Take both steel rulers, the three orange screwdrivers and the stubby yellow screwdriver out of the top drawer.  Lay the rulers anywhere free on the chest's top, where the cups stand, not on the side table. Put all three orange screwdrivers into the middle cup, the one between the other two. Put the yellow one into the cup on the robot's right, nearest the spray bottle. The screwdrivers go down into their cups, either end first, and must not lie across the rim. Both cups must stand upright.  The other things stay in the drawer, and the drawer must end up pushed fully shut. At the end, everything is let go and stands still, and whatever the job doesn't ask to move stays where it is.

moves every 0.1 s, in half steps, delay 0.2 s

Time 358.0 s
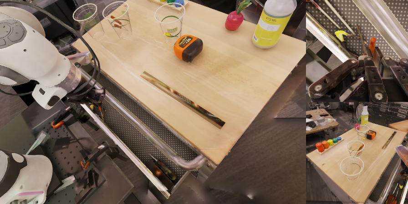C559 R423630326499600510600501505009e314516310

hold
hold
R498502498
R498502496
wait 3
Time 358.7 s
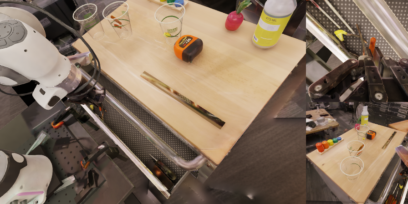C559 R423630325499600509600501505009e314516310

hold
R496500498
R496500498
R496500498
R496498498
R496498498
R496498498
R496498498
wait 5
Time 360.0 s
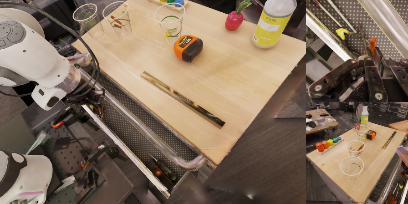C559 R422630325499600509600501505009e314516309

R500498500
R500498498
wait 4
R502500502
R506500504
R516498503
R524498500
R534498492
R543500485
R549502477
R550502473
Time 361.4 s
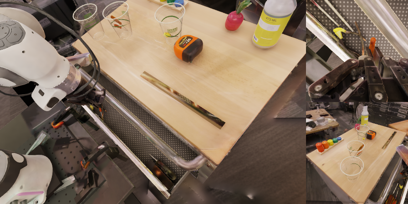C559 R424630324500600509600500503009e315517310

R546502473500494502491
R541504477500494502491
R533504486500494504491
R524504494500492504491e537502540
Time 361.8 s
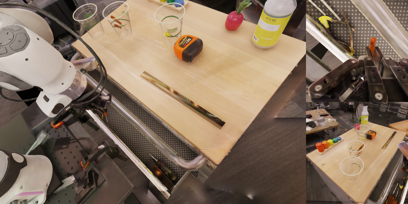C559 R431630318501600509600499502009e319517316

R522504499500492504491e534502536
R520504499500492504491
R520504497500494504491
R522504495500494504491
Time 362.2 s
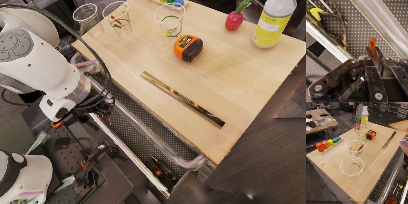C559 R433630316501600509600499502009e322517319

R522504493500494504491
R520504497500494504491
R514504501500494506491
R510504505500494506491
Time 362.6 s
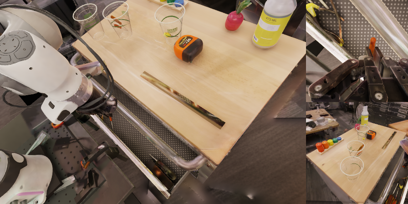C559 R435630314502600509600498502009e324517321

R508504507500492506491
R506502506500492504491
R506502506500492504491
R506502504500494504491
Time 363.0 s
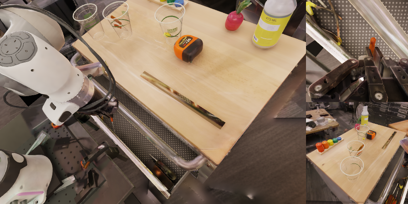C559 R436630314501600509600499503009e325517323

R506502502
R504500500
hold
hold
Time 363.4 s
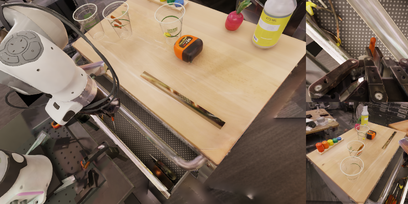C559 R436630314499600510600500505009e327518324

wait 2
R494500496
R492500495
R492500495
R492500495
R492500495
R492500495
R492500495
R494500494
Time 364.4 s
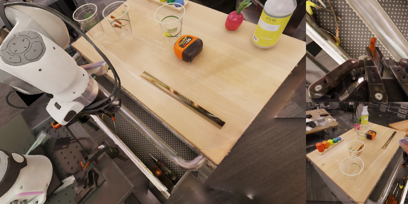C559 R437630314499600509600501506009e328518325

R498500498
R500498500
hold
R504498504
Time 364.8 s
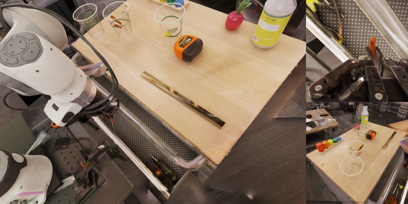C559 R435630313498600509600501506009e327518324

R504500504
hold
hold
hold
R500500500
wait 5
R498500498
R498500498
R498500498
hold
hold
hold
hold
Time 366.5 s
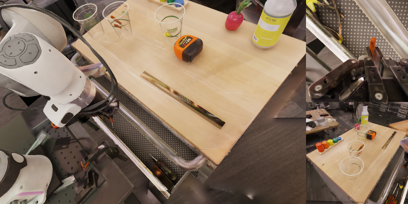C559 R435630313499600509600501506009e326518324

hold
R498500498
hold
hold
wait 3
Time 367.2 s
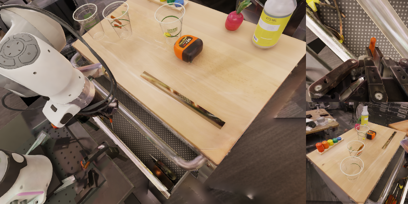C559 R435630313499600509600501506009e326518323

hold
R498500498
R498500498
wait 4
R496500498
R496500498
R496500498
R496502498
R496502498
R496502498
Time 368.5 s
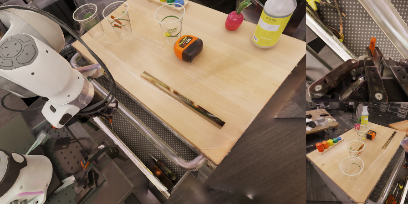C559 R435630313499600509600500506009e325518323

R496502498
R496502498
R496502498
R496502498
R496502498
R496502498
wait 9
R504498504
R509496509
R505492514498490500491
R503488520498478500491
R498482524498462500491
R494478528498452500491
R494474532500446500491
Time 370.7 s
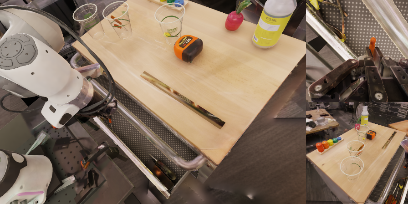C559 R434630313499600509600500510009e325517322

R492474533500442500491
R477474550502452500491
R462474565502462500491
R462476565502472498491
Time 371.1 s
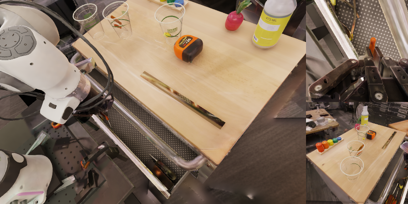C559 R430628316496600507593501536009e321516318

R452476569500478498491
R448478571500484498491
R448478571500488498491
R445480576500492498491
